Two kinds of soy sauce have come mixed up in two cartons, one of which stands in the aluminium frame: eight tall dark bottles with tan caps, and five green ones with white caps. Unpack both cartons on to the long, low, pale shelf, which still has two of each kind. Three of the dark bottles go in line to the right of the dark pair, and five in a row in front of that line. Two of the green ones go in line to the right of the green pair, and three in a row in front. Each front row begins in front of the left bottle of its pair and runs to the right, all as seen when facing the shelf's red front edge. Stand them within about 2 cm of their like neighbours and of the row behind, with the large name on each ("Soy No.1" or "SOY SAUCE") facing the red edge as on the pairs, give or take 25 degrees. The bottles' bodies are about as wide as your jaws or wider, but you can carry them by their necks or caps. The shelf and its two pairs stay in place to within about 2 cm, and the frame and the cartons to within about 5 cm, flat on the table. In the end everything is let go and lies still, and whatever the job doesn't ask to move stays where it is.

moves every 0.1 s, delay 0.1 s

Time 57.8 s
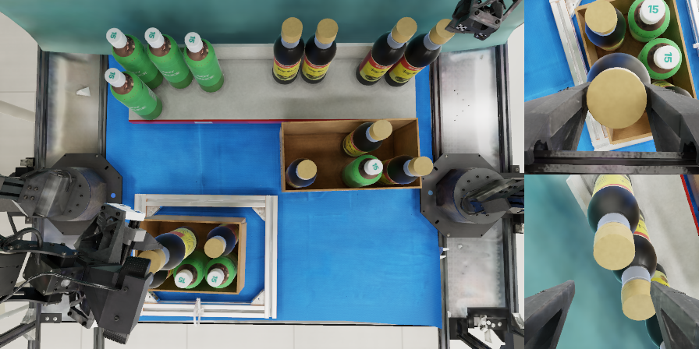C586 R576636323500600499457499410054 L456630225543590489473501404035

L501484501498499496490
L501486500498500496490
L501486501498500496490
L501486501499500496490
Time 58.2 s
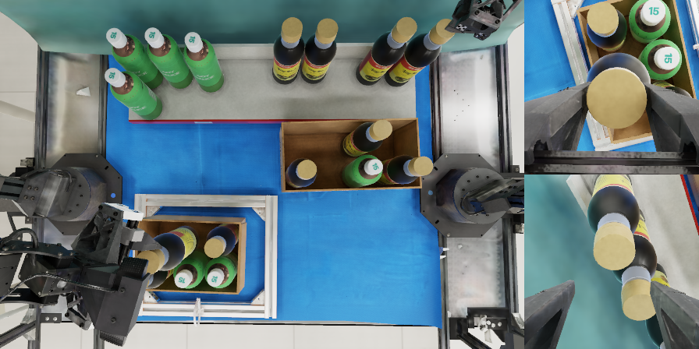C586 R576636324500600499457499410054 L456629225543589489473501404035

L501486501499499496490
L501490501499499497490
L500493501
L499496501
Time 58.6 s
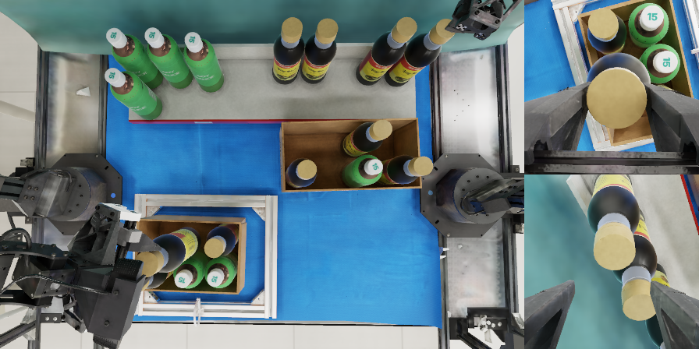C586 R576636324500600499457499410054 L456626225545588488474501404035

L499497501
L499498501
hold
hold
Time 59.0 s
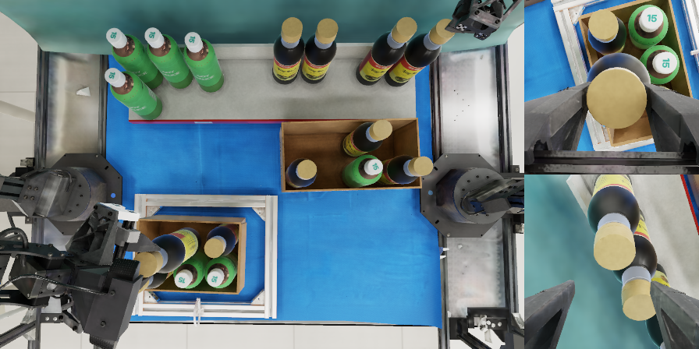C586 R576636324500600499457499410054 L456625225546588488474501404035

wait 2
R498500497500491500500 L500501505
R496500495500483500500 L500501510500498500490
R494500491500478500500 L501502518500496500490
R492500488500477500500 L501504522500496500490
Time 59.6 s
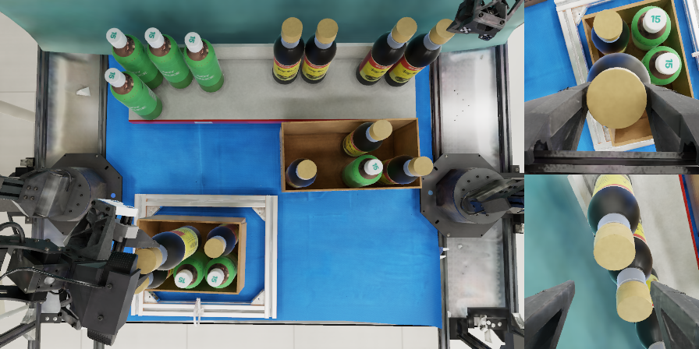C586 R576636323500600499468499405054 L456625227547588489476500403035

R490500484501476499500 L504506527501495501490
R489501481501476499500 L506509531501493501490
R488501479500476500500 L509510535501493501490
R489501479500476500500 L511511537500492502490
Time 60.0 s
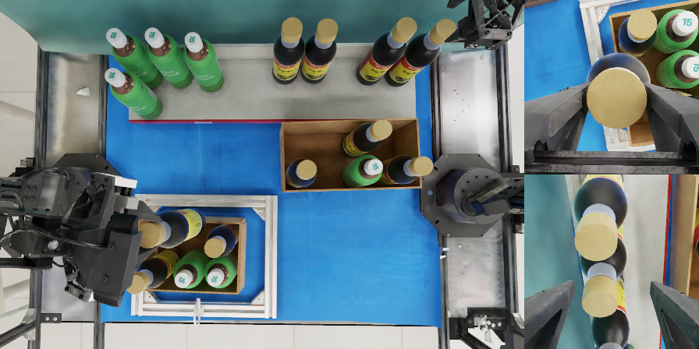C586 R572636318501600500500500400054 L458625238549587493484501401035

R489502478500477500500 L513512539500492502490
R488502477500478500500 L515513538500492502490
R491502482500484499500 L513512528499494502490
R491503482500484499500 L514511527499494502490
